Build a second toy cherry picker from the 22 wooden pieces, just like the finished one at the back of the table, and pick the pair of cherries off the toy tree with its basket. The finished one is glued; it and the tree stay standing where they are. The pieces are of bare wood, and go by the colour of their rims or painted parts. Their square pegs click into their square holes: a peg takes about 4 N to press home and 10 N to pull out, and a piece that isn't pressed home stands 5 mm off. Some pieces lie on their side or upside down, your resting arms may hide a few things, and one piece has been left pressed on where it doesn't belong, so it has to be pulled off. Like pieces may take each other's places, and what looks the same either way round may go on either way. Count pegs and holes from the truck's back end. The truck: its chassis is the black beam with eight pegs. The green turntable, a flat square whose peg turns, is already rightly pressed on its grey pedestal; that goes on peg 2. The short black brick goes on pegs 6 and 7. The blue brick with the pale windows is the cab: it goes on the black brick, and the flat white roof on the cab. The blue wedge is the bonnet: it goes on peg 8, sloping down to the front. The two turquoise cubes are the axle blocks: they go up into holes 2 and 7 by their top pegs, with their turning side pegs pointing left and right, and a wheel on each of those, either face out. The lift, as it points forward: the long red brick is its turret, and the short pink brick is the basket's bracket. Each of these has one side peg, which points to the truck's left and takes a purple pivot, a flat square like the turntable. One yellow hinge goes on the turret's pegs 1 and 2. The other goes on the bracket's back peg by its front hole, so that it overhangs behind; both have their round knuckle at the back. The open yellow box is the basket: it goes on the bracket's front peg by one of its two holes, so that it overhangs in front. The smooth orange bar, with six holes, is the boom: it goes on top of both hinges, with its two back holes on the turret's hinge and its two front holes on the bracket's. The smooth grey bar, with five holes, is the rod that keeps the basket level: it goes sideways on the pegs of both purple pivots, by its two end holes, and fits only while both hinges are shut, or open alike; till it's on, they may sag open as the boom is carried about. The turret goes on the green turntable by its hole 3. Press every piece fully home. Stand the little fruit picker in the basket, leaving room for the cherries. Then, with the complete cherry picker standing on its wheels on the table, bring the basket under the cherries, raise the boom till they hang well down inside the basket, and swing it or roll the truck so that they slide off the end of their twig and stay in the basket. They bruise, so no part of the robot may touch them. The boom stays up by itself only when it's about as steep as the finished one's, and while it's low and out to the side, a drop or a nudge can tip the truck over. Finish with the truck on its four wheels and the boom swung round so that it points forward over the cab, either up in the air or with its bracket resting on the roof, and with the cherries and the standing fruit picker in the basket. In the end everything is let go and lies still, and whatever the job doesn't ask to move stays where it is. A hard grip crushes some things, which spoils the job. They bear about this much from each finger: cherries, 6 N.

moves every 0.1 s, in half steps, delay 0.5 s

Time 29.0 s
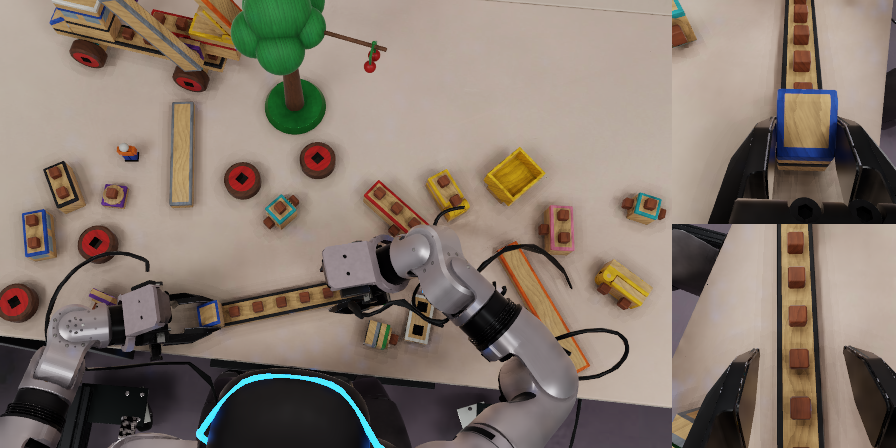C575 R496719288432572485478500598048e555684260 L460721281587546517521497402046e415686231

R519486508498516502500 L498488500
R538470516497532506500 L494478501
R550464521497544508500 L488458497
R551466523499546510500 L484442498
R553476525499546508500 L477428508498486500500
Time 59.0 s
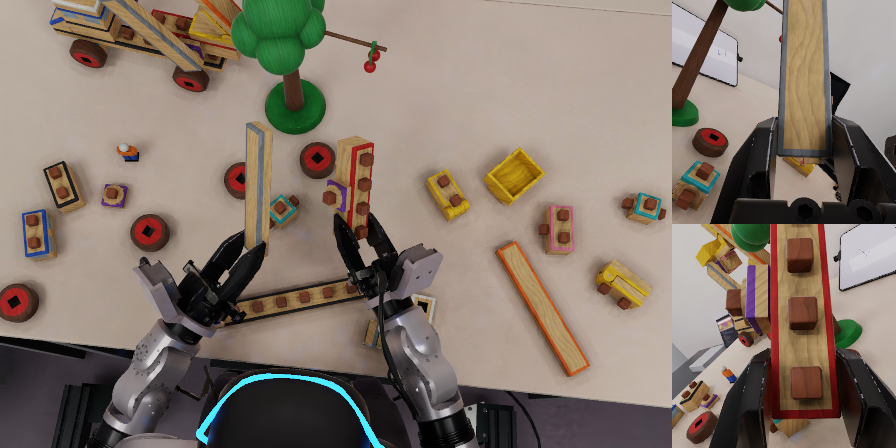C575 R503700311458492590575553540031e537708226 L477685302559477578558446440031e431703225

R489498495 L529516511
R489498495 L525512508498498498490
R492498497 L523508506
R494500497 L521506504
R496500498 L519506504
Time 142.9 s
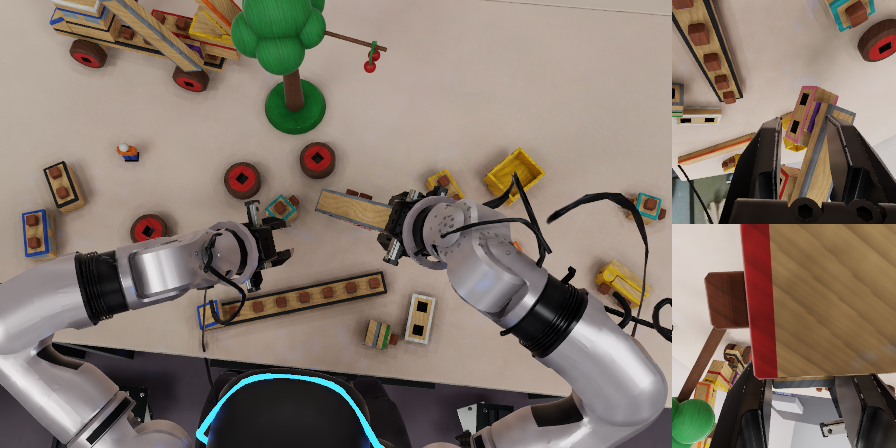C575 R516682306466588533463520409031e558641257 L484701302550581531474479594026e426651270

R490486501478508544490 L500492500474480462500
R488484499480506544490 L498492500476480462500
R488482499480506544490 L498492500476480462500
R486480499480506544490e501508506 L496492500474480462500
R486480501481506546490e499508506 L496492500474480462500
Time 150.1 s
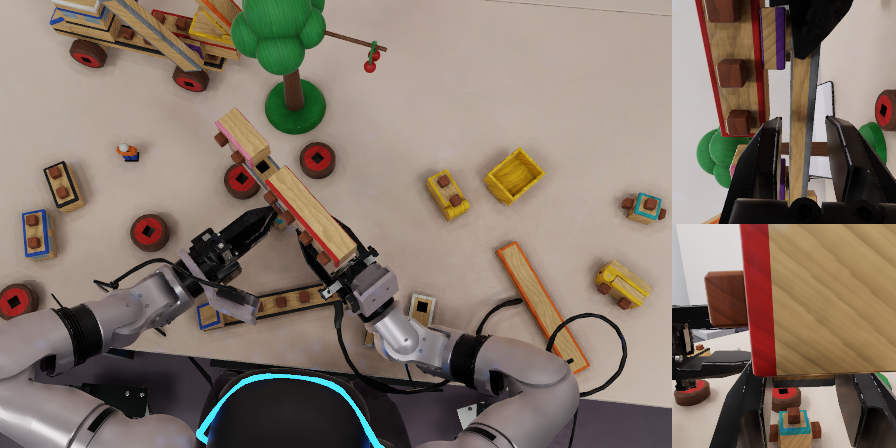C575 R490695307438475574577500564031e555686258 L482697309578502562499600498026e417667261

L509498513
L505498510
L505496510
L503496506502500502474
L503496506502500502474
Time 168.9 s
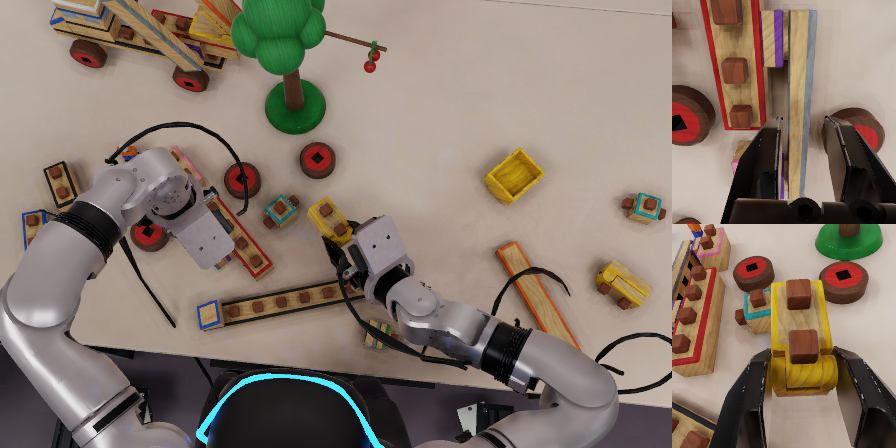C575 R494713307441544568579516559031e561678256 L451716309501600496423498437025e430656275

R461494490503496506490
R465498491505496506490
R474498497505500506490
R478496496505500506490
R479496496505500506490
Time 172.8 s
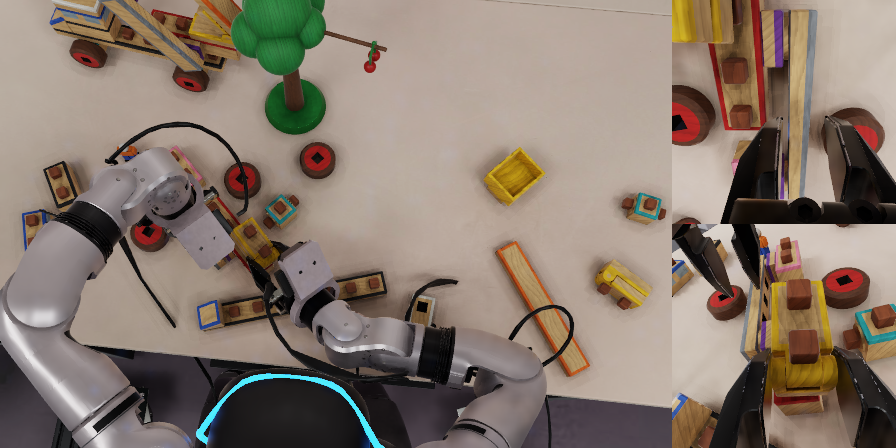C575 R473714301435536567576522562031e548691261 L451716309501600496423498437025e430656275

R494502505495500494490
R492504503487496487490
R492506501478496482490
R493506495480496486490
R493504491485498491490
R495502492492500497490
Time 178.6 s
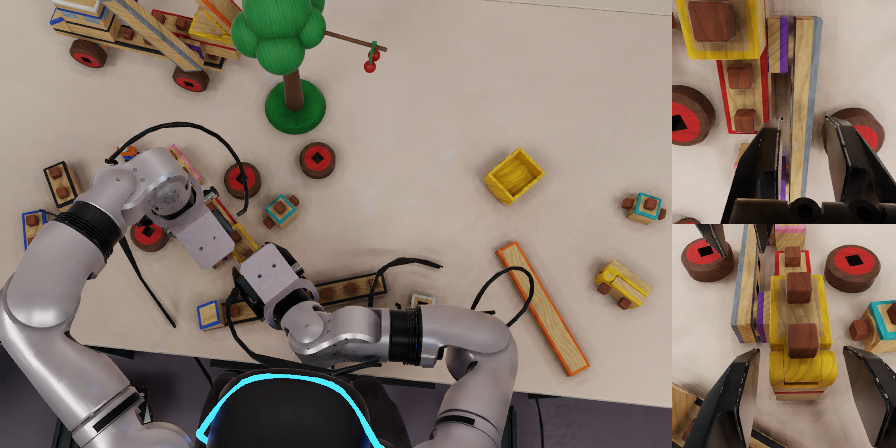C575 R470718301447552567578499563048e539688268 L451716309501600496423498437025e430656275

R505456491
R509442489
R536448498505514506525
R557464510509528511525
R574474521514538515514
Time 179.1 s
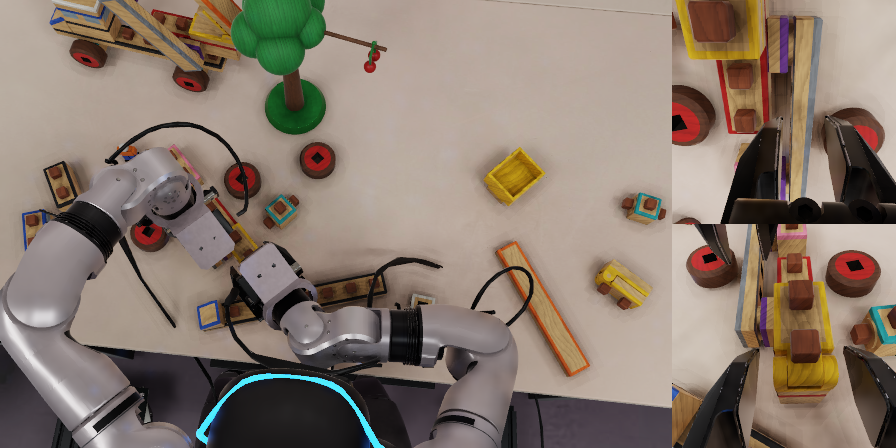C575 R469716300446551567578500563048e540687268 L451716309501600496423498437025e430656275

R575470527520540514500
R579472530519542512500
R579476528517542512500
R583482528513544511500e526520459
R583488528511544509500e522520460
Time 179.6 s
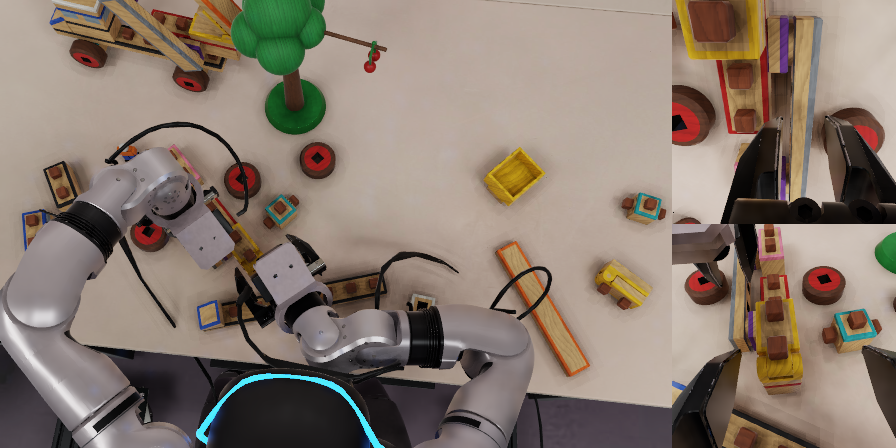C575 R478708301453548574585502552072e545686267 L451716309501600496423498437025e430656275

R556490520509530505500
R559490522509530505500
R569494523507534505500
R560498518504528504500
R562498520504530502500
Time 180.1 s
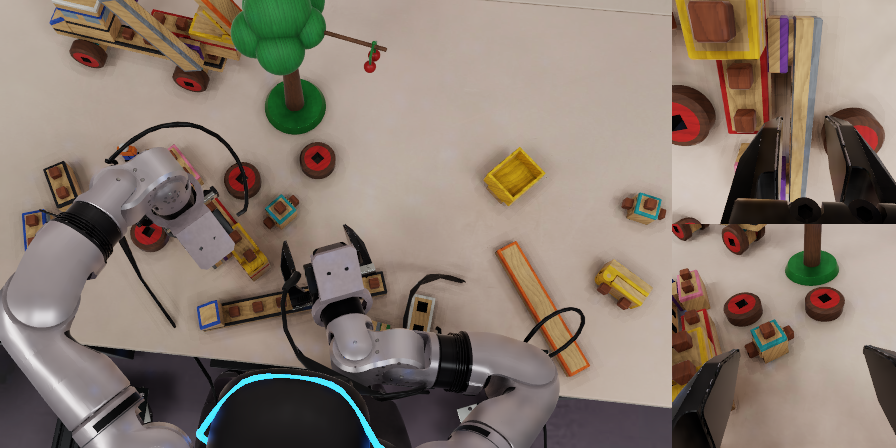C575 R495705306476538589597507523072e551689259 L451716309501600496423498437025e430656275

R570498521502536502500
R587500523498546502500
R589500525494548503500e499510490
R589506523490548501500e497510492
R589506521490546501500
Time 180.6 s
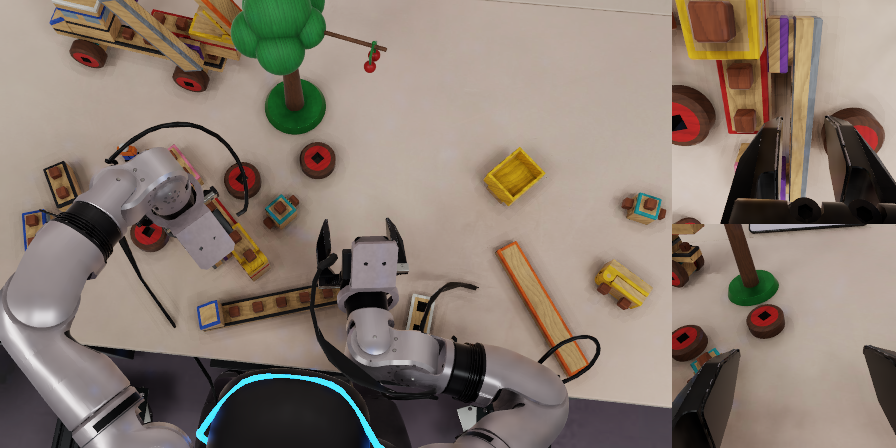C575 R507704310494534594599511503072e554691255 L451716309501600496423498437025e430656275

R589508521490546499500
R586512519488546499500
R582524520486546499500
R578534518484544500500
R574544517482544500500
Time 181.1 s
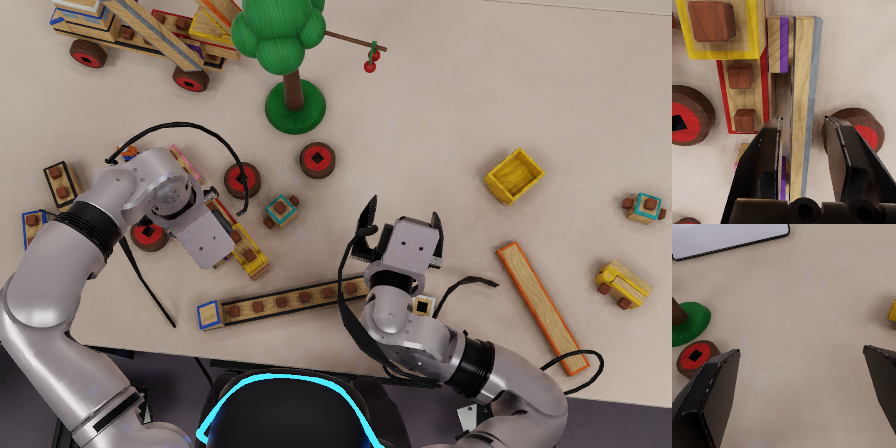C575 R525703316525537590594512469072e554692253 L451716309501600496423498437025e430656275

R570544515484540498500e475512513
R551534511488530497500e477514508
R545526512490520497500
R543518512493514495500
R536518515495512494500
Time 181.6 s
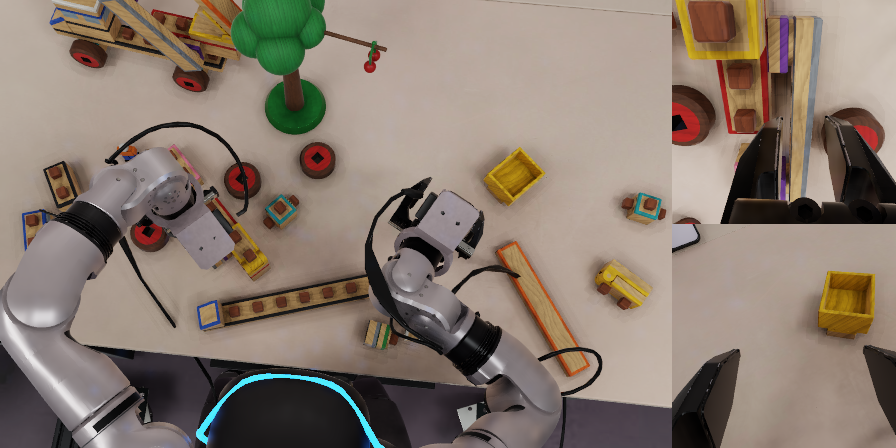C575 R541709320551546573580508440072e552692256 L451716309501600496423498437025e430656275

R525514514498508496500
R523510512498508496500
R521504510500506496500
R519504510500504496500
R517504510500504496500
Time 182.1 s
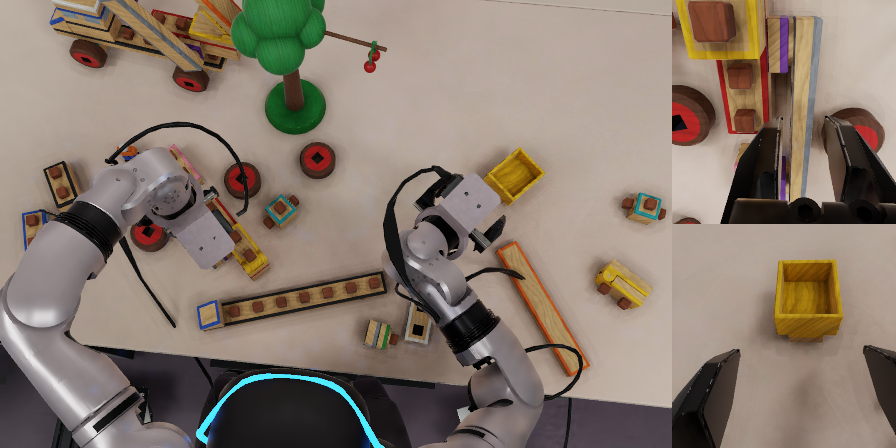C575 R550717322562552559568502427072e548693258 L451716309501600496423498437025e430656275

R517504510
R513502509500504496500
R511496507
R507494505
R506492503e496504498
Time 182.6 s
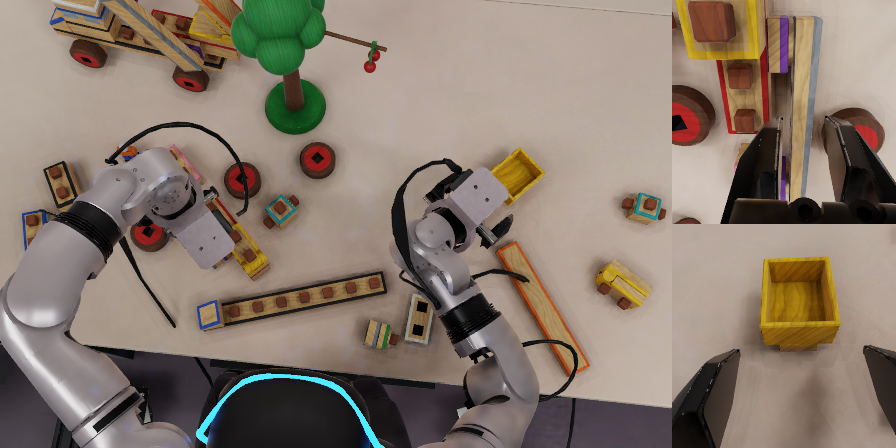C575 R554720324564553555565500424072e547693259 L451716309501600496423498437025e430656275

R504492504
R504494504
R504496502
hold
hold
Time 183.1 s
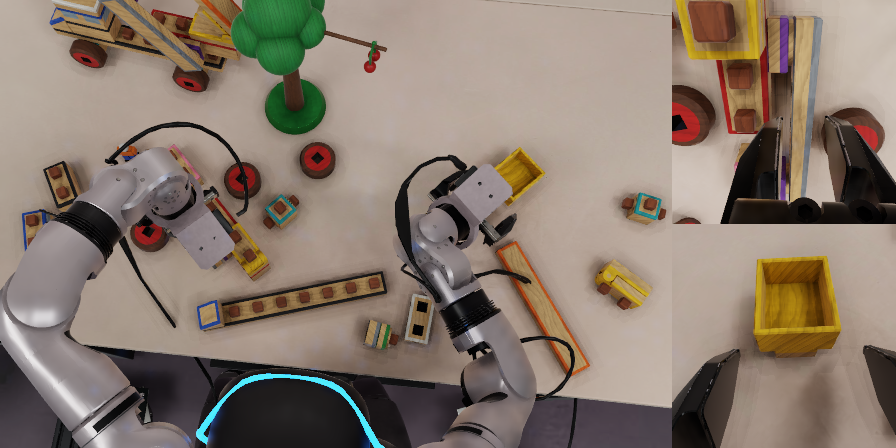C575 R555720325565554553563500423072e547693259 L451716309501600496423498437025e430656275

hold
R505504506502498502500
R511508513504496502500
R518512514
R521512512504500502500
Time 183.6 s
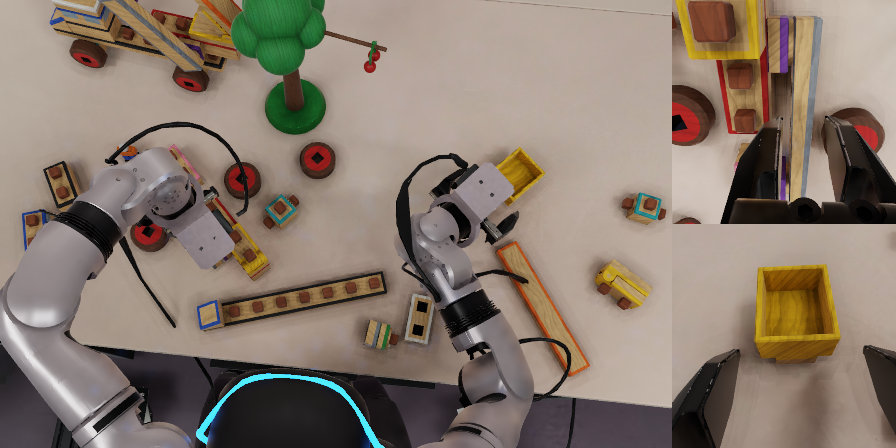C575 R556720325566552554563499423072e546693259 L451716309501600496423498437025e430656275

R519510510
R515506511
R515506509
R513502511
R509502509
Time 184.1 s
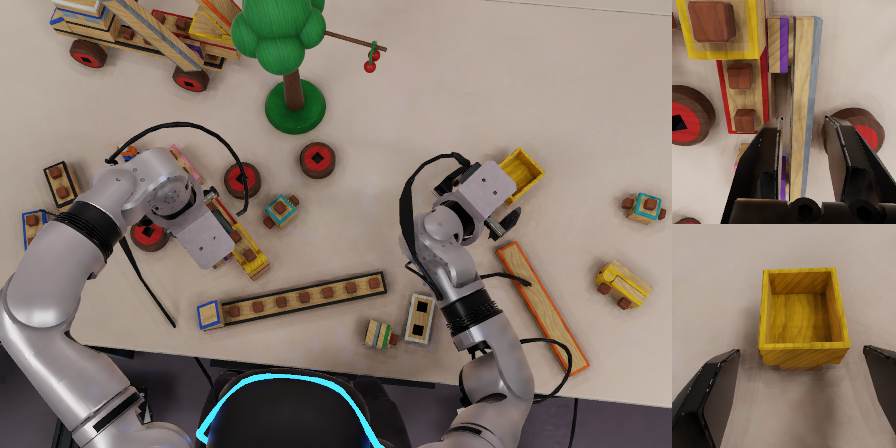C575 R557722327564552556565501424072e546693259 L451716309501600496423498437025e430656275

R507502507
R505500506
R503498506502502500460
R500496504502500500460
R500496504502500502460
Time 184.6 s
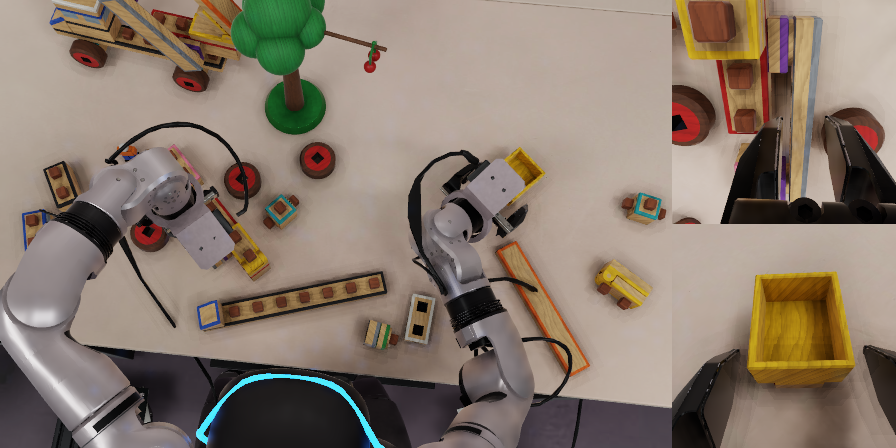C575 R560723329564552556565501424072e546693260 L451716309501600496423498437025e430656275

R500496502500500502460
R500498502500500502460
R500498502500500502460
hold
hold
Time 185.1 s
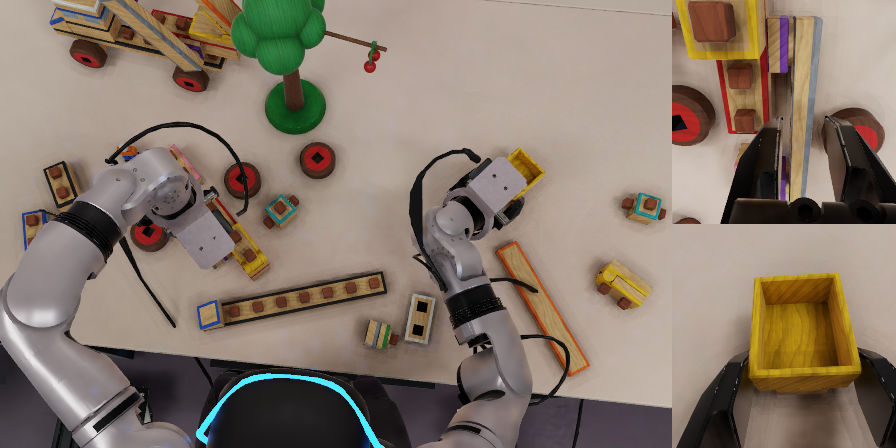C575 R561724330564551557565502424052e546693260 L451716309501600496423498437025e430656275

hold
hold
hold
R497470506507492493490
R493440513515484486490
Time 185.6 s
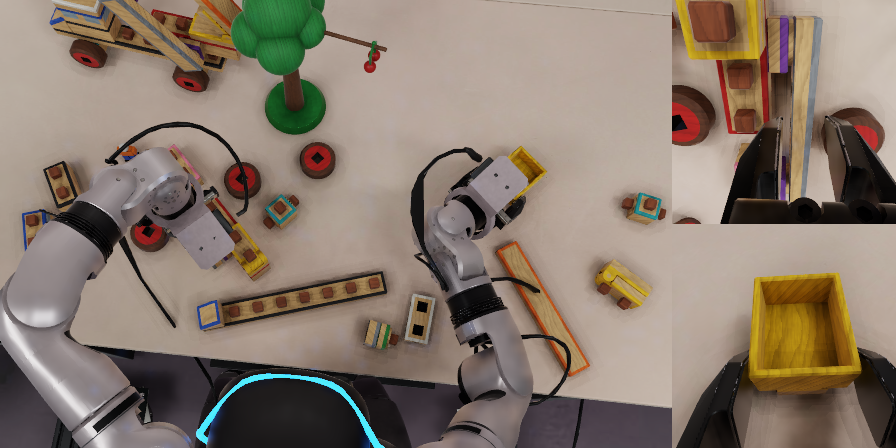C575 R561723330565551557565502424052e546692260 L451716309501600496423498437025e430656275

R491448511513486487490
R487472511514482482490
R487486515518478478490
R486480520524470476490
R484476520525468473490
R475472515525468471490
R467470511525466471490
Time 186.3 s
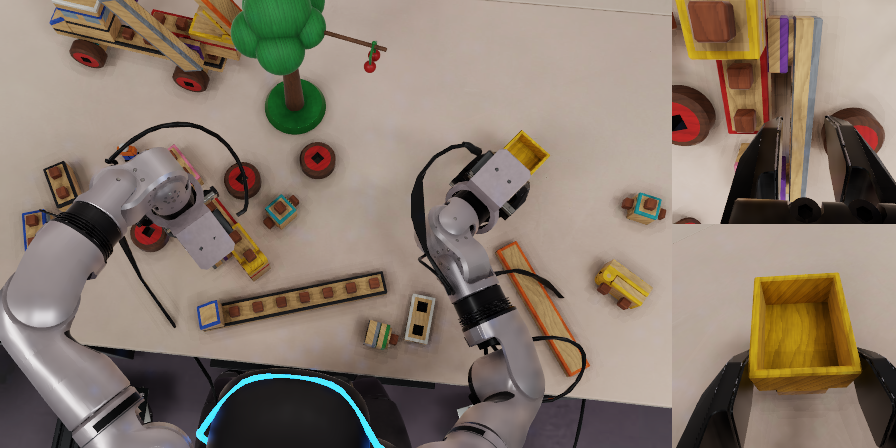C575 R560715332562543565571504430052e549691259 L451716309501600496423498437025e430656275

R460464506523466472490
R456462500521466472490
R451462497519464470490
R451464495519464470490
R455470496517468474490 L510472499501504490540
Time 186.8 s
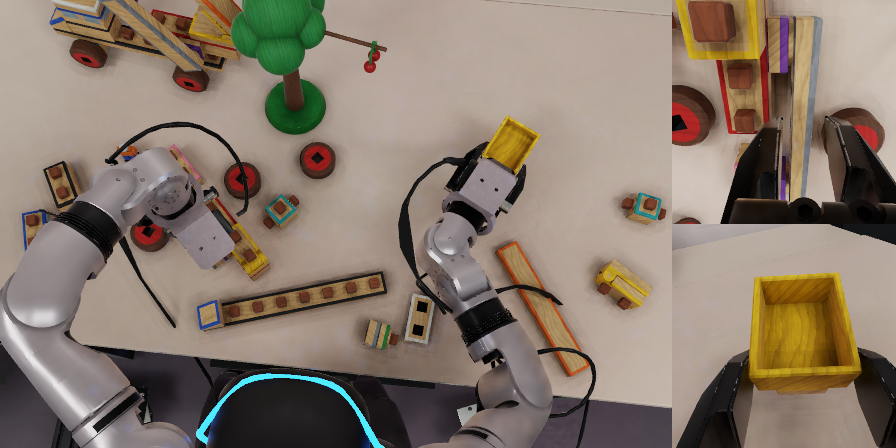C575 R555710336550519584586500449052e551692256 L451716309501600496423498437025e430656275

R459476496514474478490 L520444498502510480540
R463480494512476481490 L530422497501512472534
R477488494509486485490 L524446498500510480515
R473488489508482483490 L528446497502510476505
R462490484508478479490 L532438497503512470500
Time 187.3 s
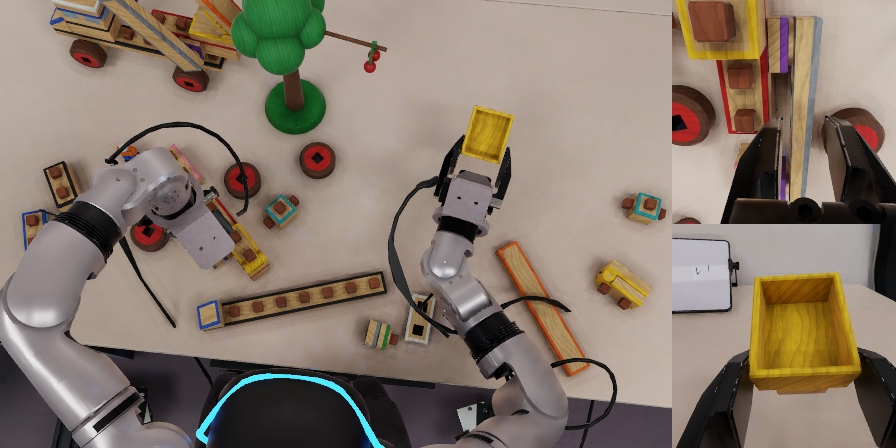C575 R546702337529498596595488471052e554691253 L452715309501600496422499437038e430655275

R464490484508478481490e507504485 L532440497503512470500
R456494478508476479490e506504483 L540460496503512466500
R449492475510472475490 L546476495504512461500
R441488470511468469490 L554484497508512455500
R434494464511466467490 L556488496509512453500
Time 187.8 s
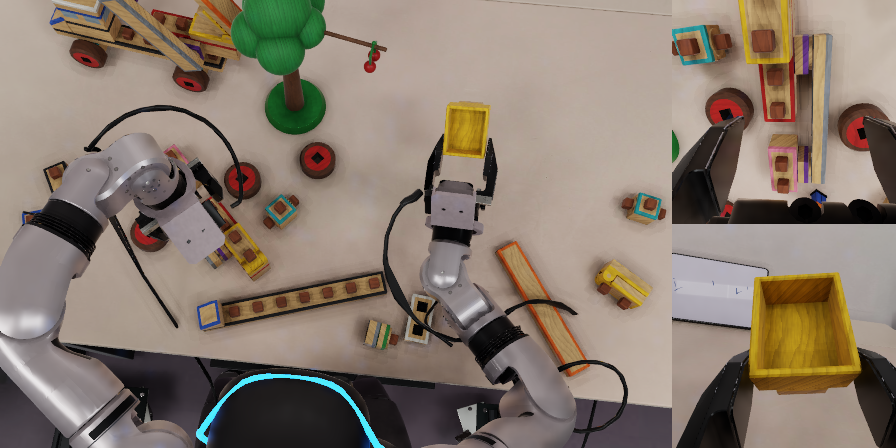C575 R539697335513488598596477485052e556690252 L457702309519598497419514443072e428652273

R434496462511466467490 L558492496511510451500
R434498462509466467490 L560492494513508450500
R436502460509466467490 L558490494515506452500
R435506458509466467490 L558488494517504454500
R439514454507466465490 L558480496519500454500
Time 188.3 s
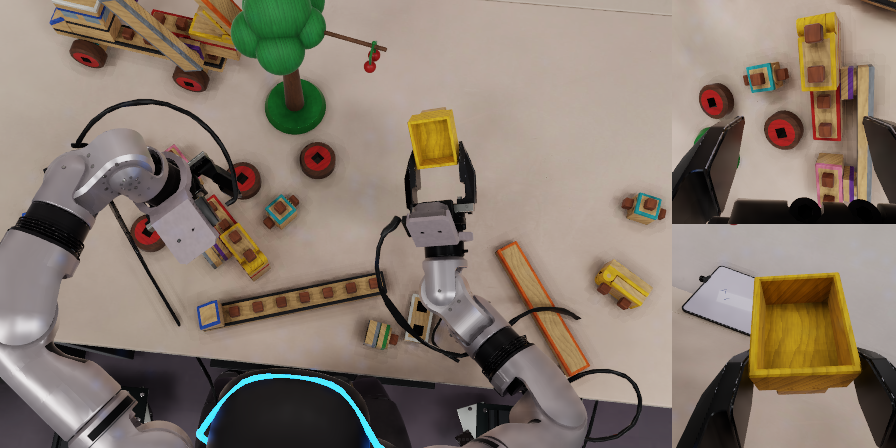C575 R528695330488481598591459503052e559689250 L466697308544590498421538451072e427653271

R443518449507468465490 L558474496520498456500
R451520453505472467490 L562480500518498464500
R458518460503476474490 L562490502515498472500
R467516467502482478490 L557496504512498479500
R475514474502486484490 L545498504508498483500
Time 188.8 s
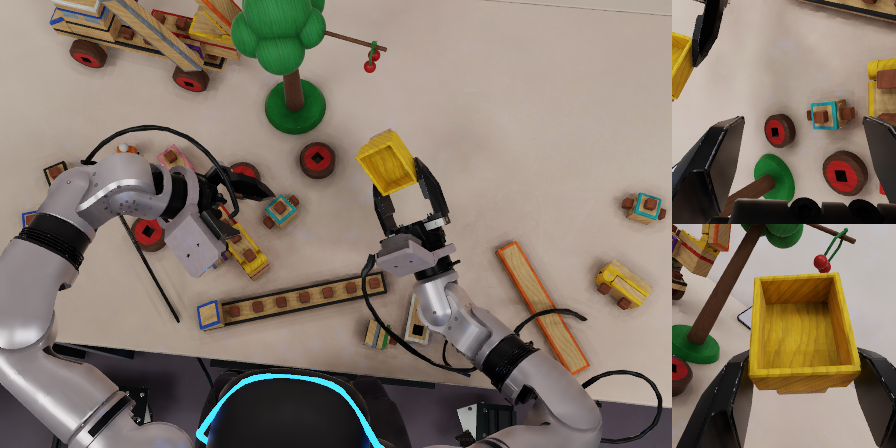C575 R514695322459482590575438521052e561686249 L478695307573569505439568459072e425657271

R480514478503488486490 L524498502505498489500
R482512480503490486490 L510498501
R482510482501492488490 L504496500
R484510483501492490490
R486510485501492490490
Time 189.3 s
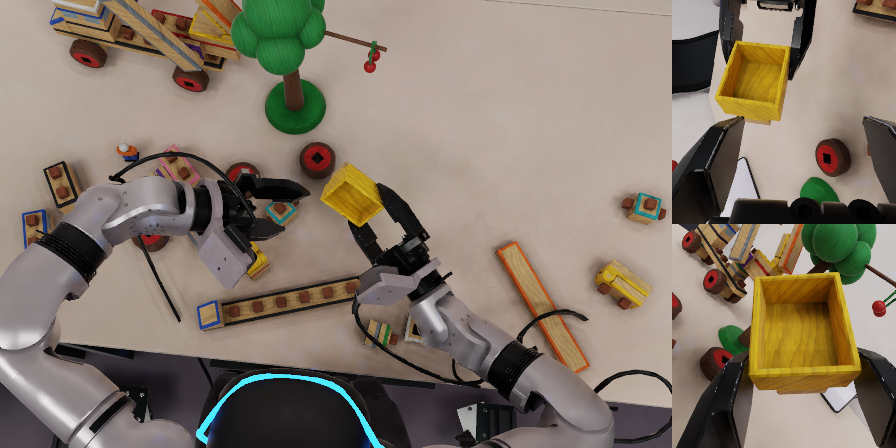C575 R506698314442489581557424531052e563683248 L489694308584552513455582466072e425660271

R488508485501492490490
R488508485501494492490e501506492
R491508489501494494490e501508492
R495504494
hold
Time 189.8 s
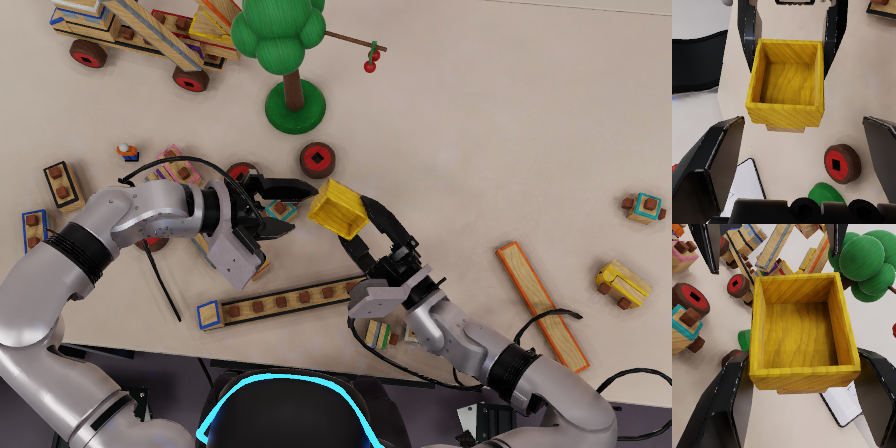C575 R502700311436493576548419534052e563682248 L491694308585550514456584467072e425660271

hold
R502504498
R502504498
hold
hold
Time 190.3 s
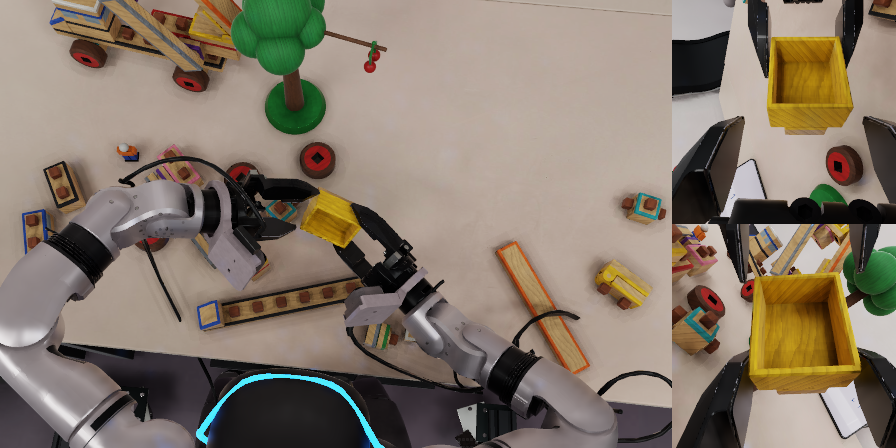C575 R500701309432496573543417535052e563683248 L491694308586550514457584467072e425661271

hold
hold
L499504492
L498508482500502498500
L507510485
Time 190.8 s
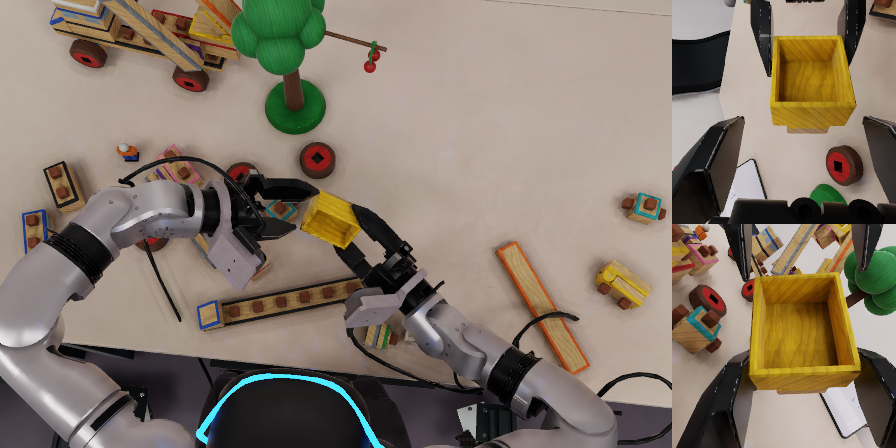C575 R500701308432496573543417535052e563683247 L491693308586550514457584467072e425661271

L513514493
L520514500
L518514502
L516512502
L510510501
L510510501
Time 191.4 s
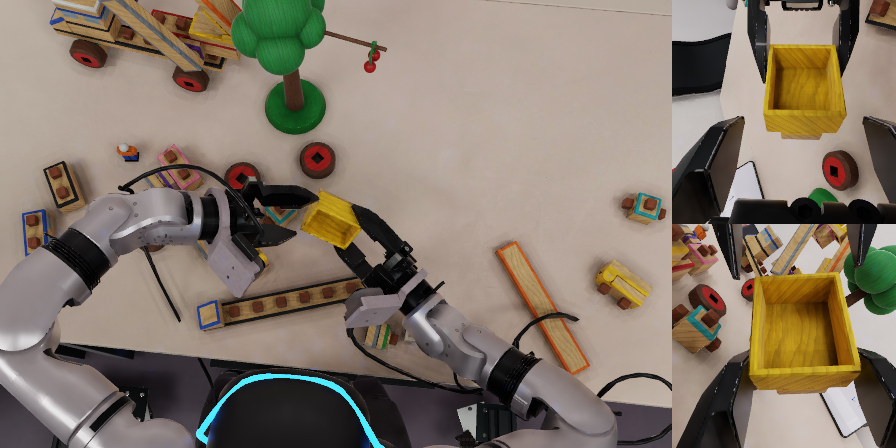C575 R501701308432496574543417535052e563683247 L492694306586548514458584466072e424661270

L512512501
L510510501
L506510501
L504508500
L504508500500502502460
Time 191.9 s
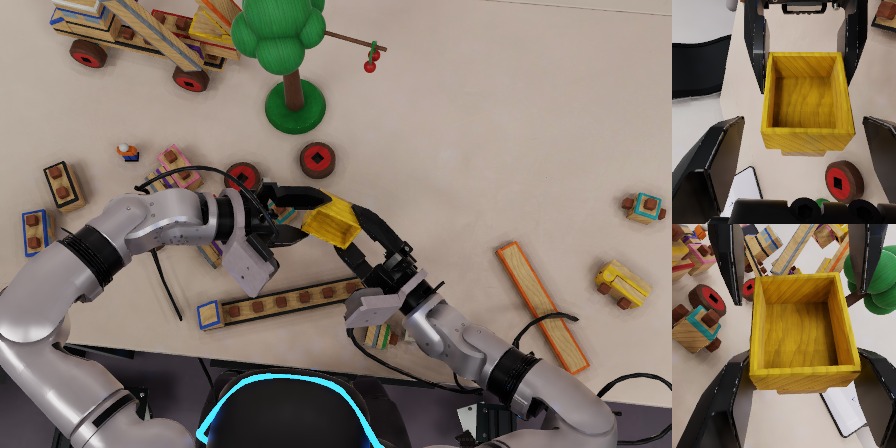C575 R501701308432496574543417535052e563683247 L495696307587548514458584467072e426662272

L502506500500502502460
L500506498500502502460
L500504498500502502460
L500504498500502502460
L500504498500502502460
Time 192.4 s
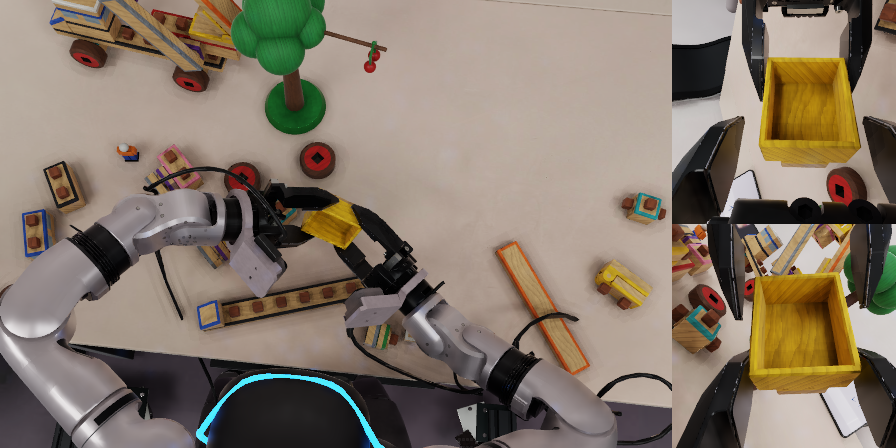C575 R501701308432496574543417535052e563683247 L497697306587548513458585467059e427663273

hold
hold
hold
hold
R500500500498500500518
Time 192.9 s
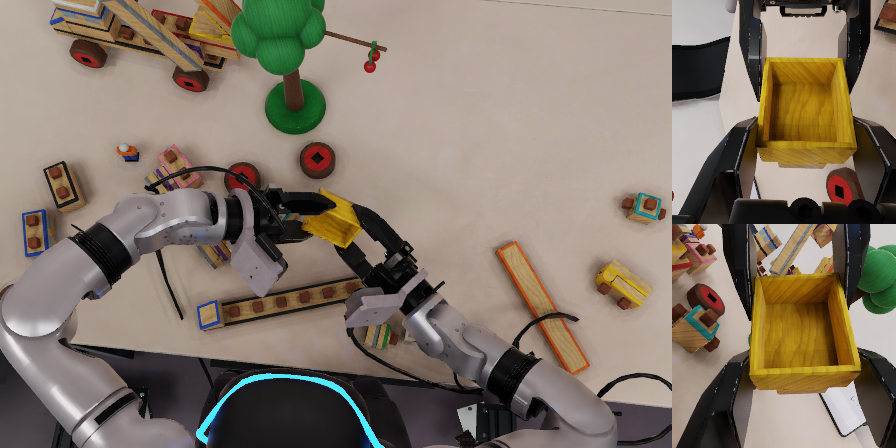C575 R501701309433495574543417534052e563683247 L497697306587548513458584467052e427663273

R500500500498500500518
R500498500500500500515
R502498502 L502494504
R502498502 L500494504
R502498502 L500494504
L500494504
R503496492 L500496502
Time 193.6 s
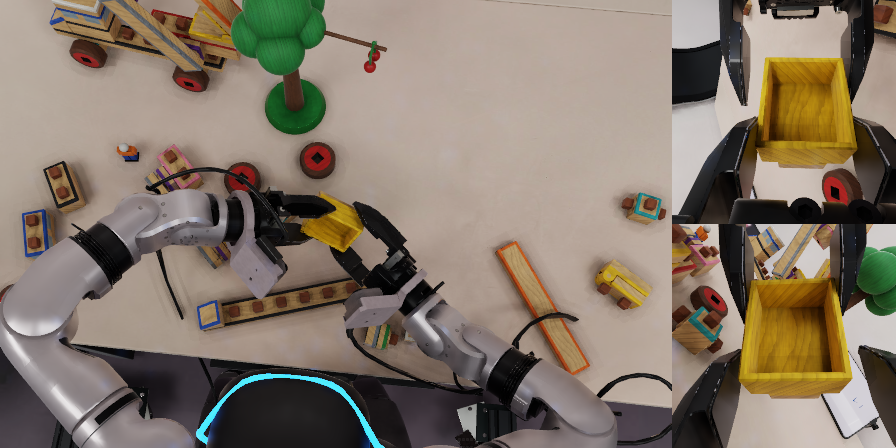C575 R500701308432496573543417535068e563683247 L497698306586550512456584467052e427663273

R502492482
R502484460
R502480443
R500484456 L489490507497486490490
R496490478 L479480512494474481490
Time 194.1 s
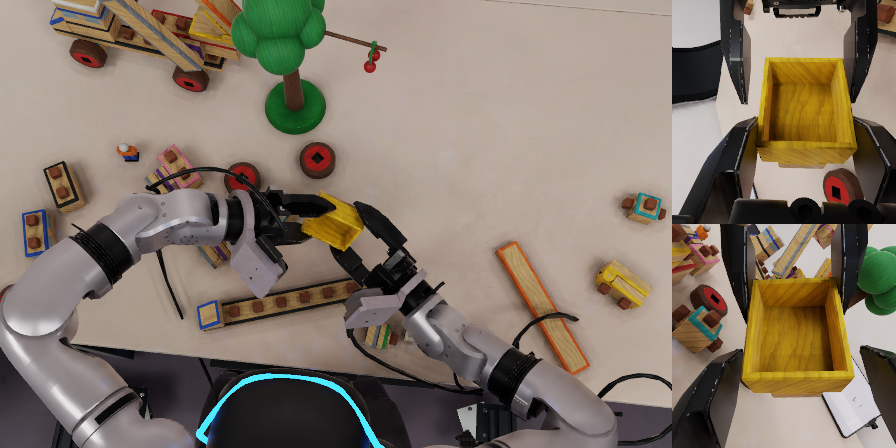C575 R501701308432496573543417535068e564682246 L497698306586549512457584467052e427663273

R495498494 L471476515491466473490
R498502496 L475476513491468471490
R498502496 L475476515491468471490
R498502496 L475474515491466471490
R500504496 L473476515491466471490
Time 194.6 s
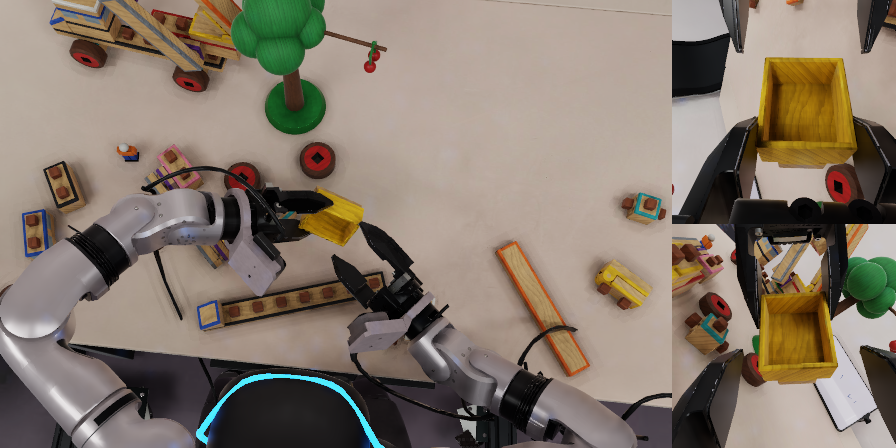C575 R501698301433496574543417535068e566679243 L494696308587545519464586463052e425663272

R500504498 L471480515491466471490
L473488513489466471490
L471492513489466471490
L471496515489466471490
L469500515491466473490
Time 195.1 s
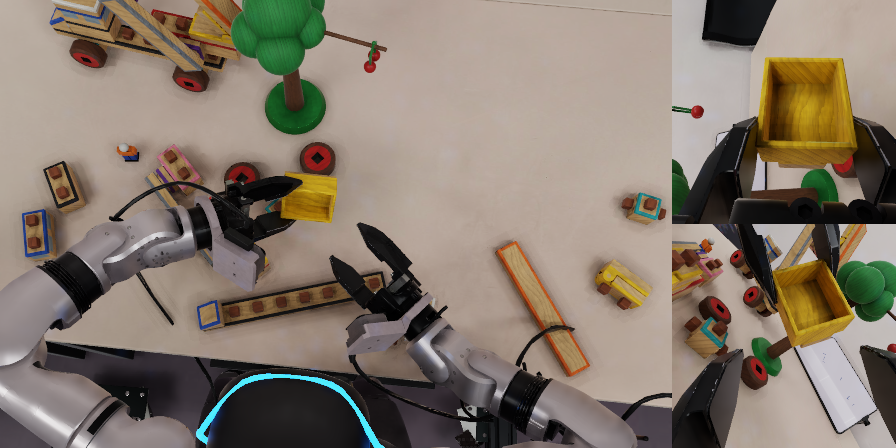C575 R501698300433496574543417534068e566679242 L488690312587528541494588453052e420662265

L469504513491466473490
L467506513489466473490
L467508513489466473490
L467508513489466473490
L467508511489466473490
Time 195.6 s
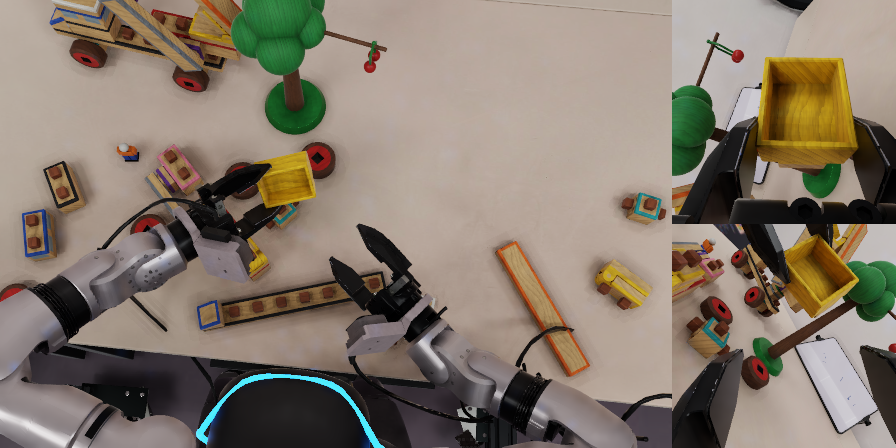C575 R501698300432496574543417535068e566679242 L481687316578512562527583450052e417663261

L469508511487466471490
L469508511487466471490
L471508511489466471490
L469506511489466473490e500524500
L469506511489468473490e500524500
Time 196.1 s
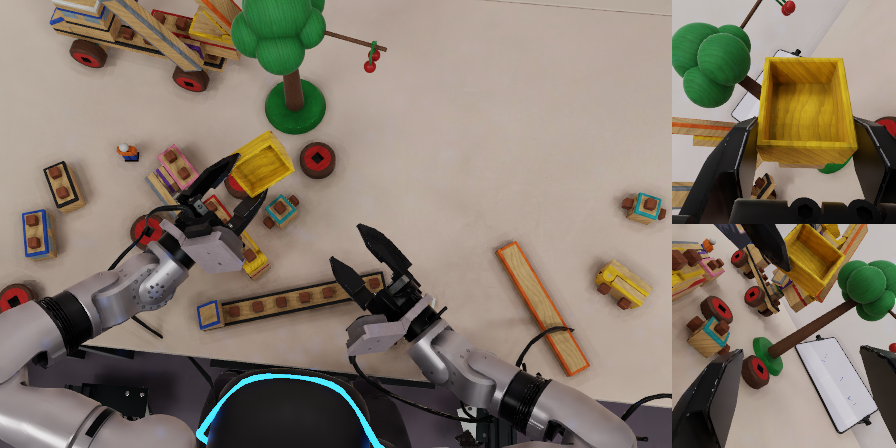C575 R501698300433496574543417535068e566679242 L474687320560501580556571458052e416664259

L469500513491468473490
L473494513495468470490
L471502511491466471490
L469504511491466473490
L469504511491466473490
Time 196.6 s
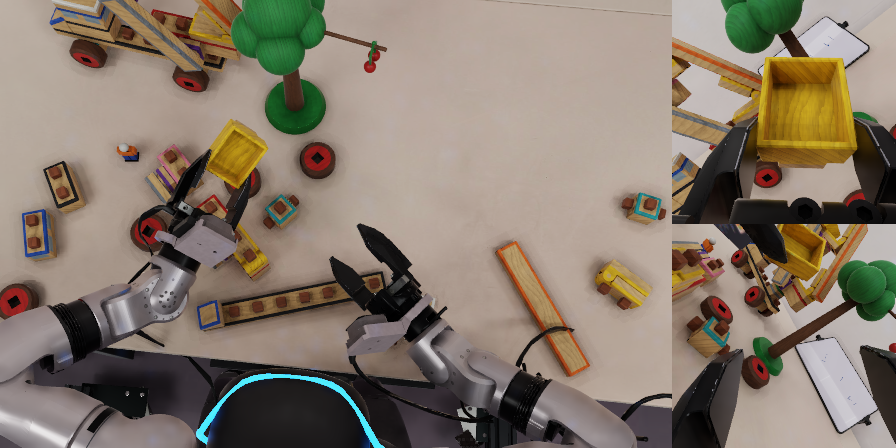C575 R501698300433496574543417535068e566679242 L466689323536498593579554471052e417667260

L469504511491468473490
L469506511491466473490
L467504511491466473490
L469506513491466473490
L465506514493466473490
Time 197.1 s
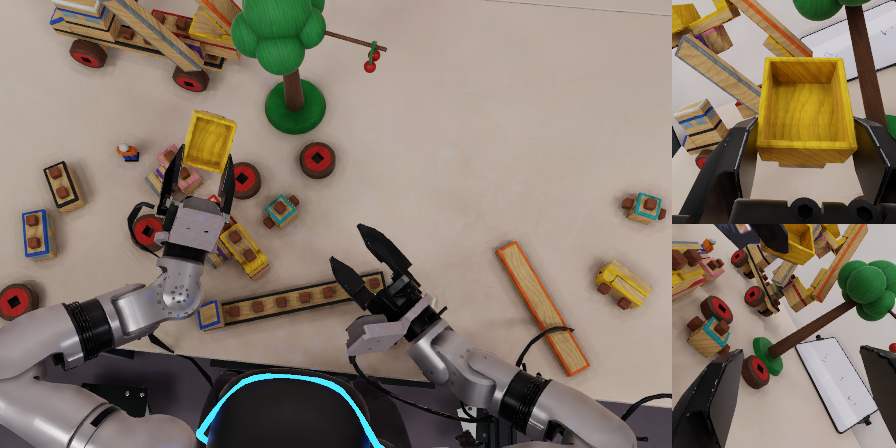C575 R501698300433496574543417535068e566679242 L459687327509498600594533492052e418671262

L467516513493466471490
L467522513493466471490
L467530513493466473490
L465534514493464473490
L465536514493464473490e523538506
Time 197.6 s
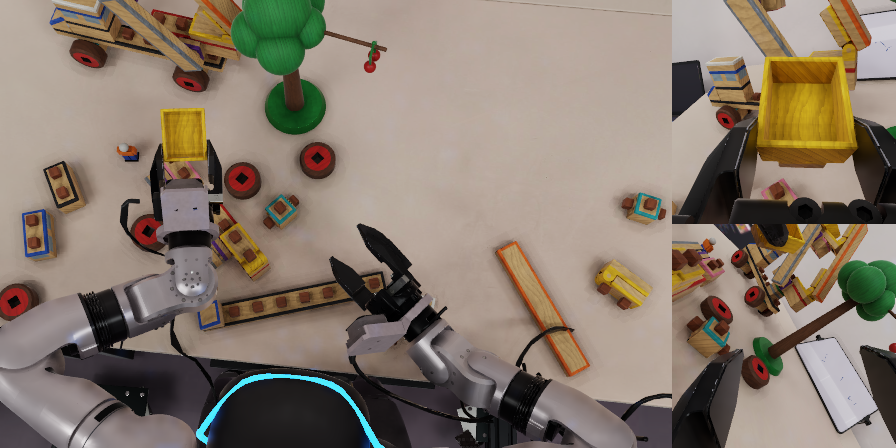C575 R501698300433496574543417535068e566679242 L452689330482506598598514517052e421674265

L465536512493466475490e522538504
L475520509496478484490
L481516508501486490490
L490520505501490494490
L492524503499492494490
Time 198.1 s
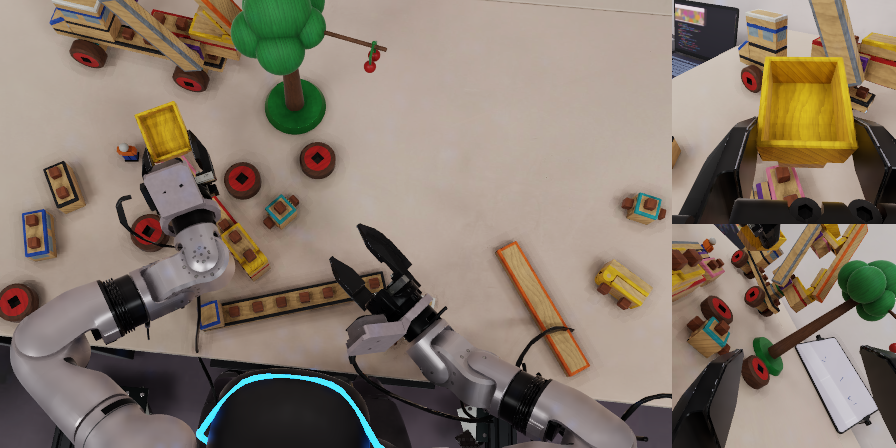C575 R501698300432496574543417535068e566679242 L445696333460519589590494542052e425679268

L494518503502494496490
L494516503502496496490
L500516502502498496490
L498514502502498498490
L500516502500496498490
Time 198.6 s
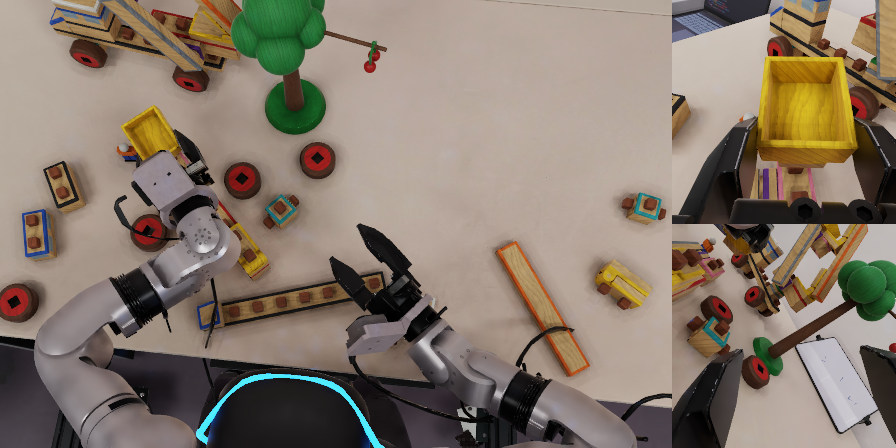C575 R501698300432496574543417535068e566679242 L441701334449527582582487555052e428685269

L500512502
L502506502e505514493
Le501512494
L504494502504504502490
L504492504504504504490
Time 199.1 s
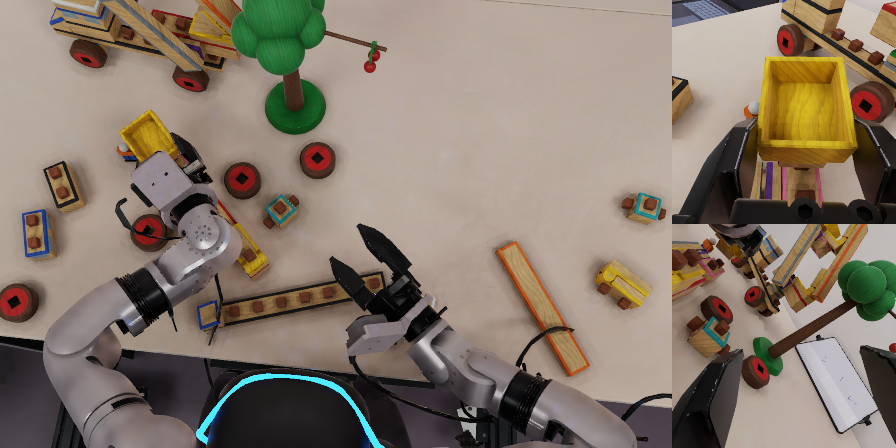C575 R501698300432496574543417535068e566679242 L439705335446530579579485559052e430687269

L506494501504504504490
L506496499
L504500500
hold
hold
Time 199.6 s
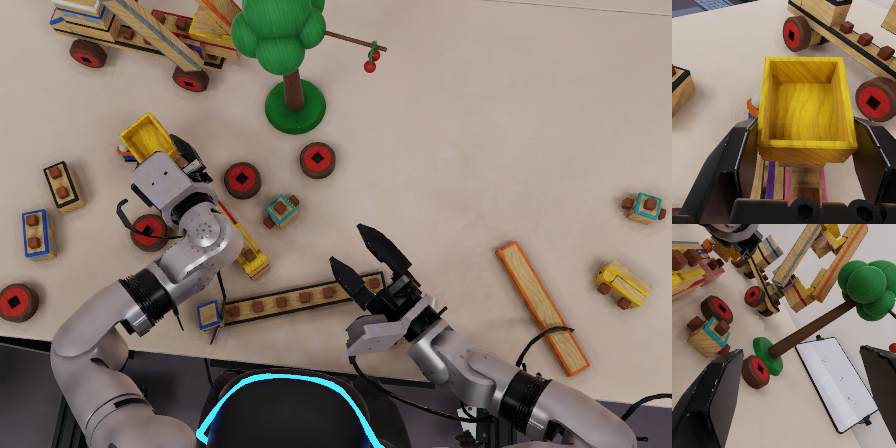C575 R501698300432496574543417535068e566679242 L439706335445531578578484561052e431688268

hold
hold
L502506498
L506512497500502500490
L506514497
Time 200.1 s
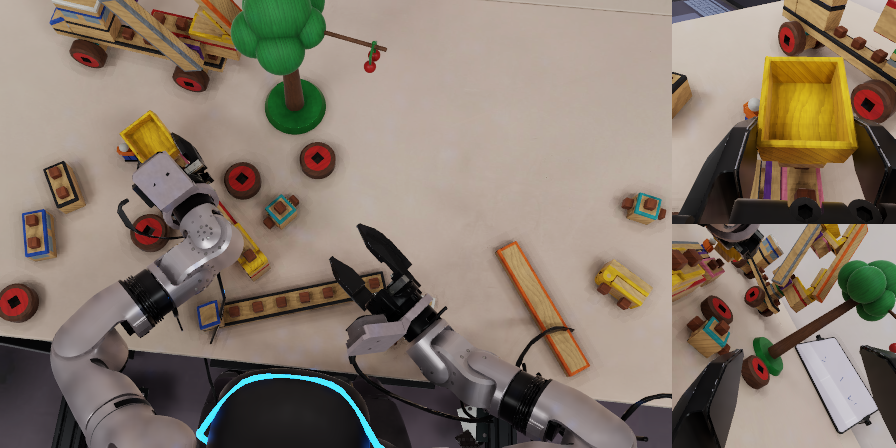C575 R501698300432496574543417535068e566679242 L439706335446529579579484559052e431689268

L502514498
L500514498
L498510498
L500504500
hold
hold
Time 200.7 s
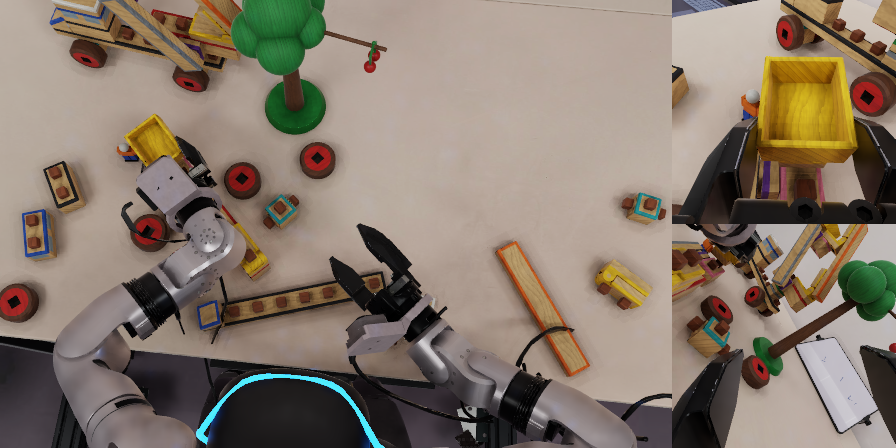C575 R501698300432496574543417535068e566679242 L440708334447529580579484559052e431689268

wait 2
L500502502e503510494
L502502504e506512495
L505502506
L507502507496500502490
L507502507494500505490
L507504507487498513490
